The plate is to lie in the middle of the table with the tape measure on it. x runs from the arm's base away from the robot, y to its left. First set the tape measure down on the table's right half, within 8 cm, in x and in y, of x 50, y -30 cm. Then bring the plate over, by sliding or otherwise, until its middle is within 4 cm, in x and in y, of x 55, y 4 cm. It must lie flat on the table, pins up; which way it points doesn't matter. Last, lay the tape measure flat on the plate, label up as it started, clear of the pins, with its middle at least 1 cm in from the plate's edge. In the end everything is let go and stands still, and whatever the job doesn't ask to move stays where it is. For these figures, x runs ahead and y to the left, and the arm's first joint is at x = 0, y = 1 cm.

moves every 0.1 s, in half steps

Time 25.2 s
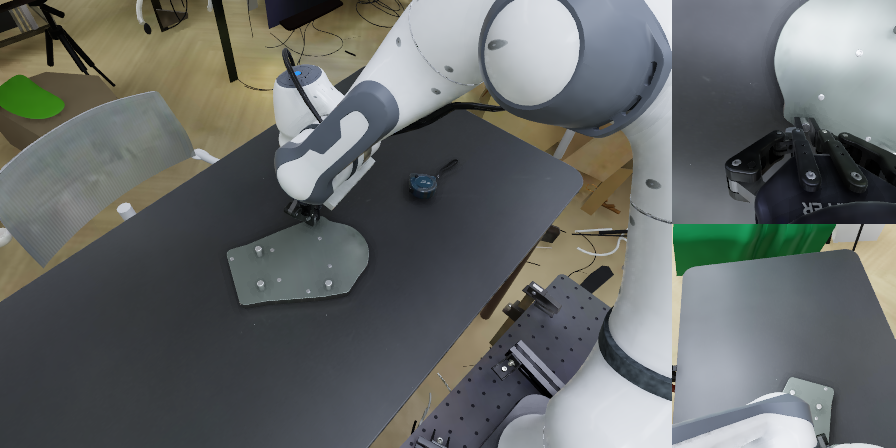C554 R484689392502600498442499419014e547547331

R486516536
R487512532
R489506524
R500500500500500500490
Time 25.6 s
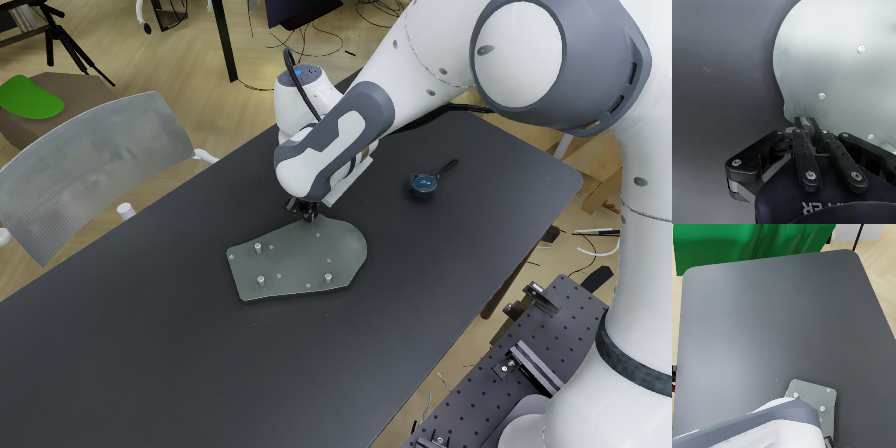C554 R482691395500600499442499419014e547550333

R500500500
hold
hold
R501500496500500500531
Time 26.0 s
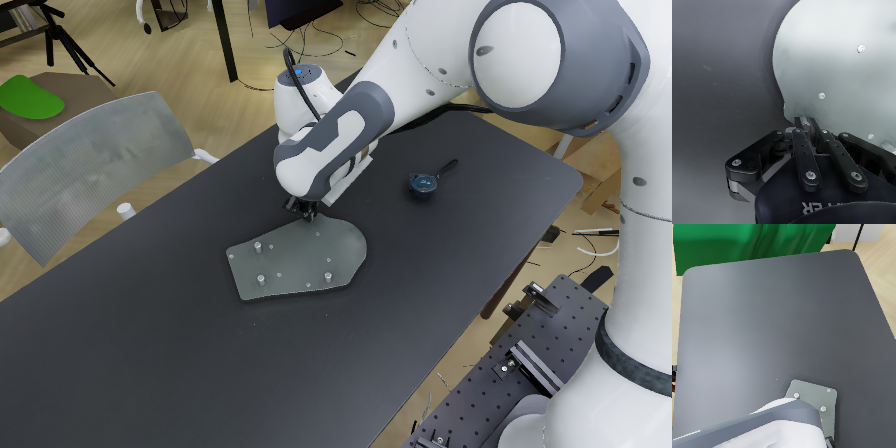C554 R482691396500600499442499419014e547550333

R501500496500500500531
R501500496500500500531
R505504489498500499519
R510510480497500497506
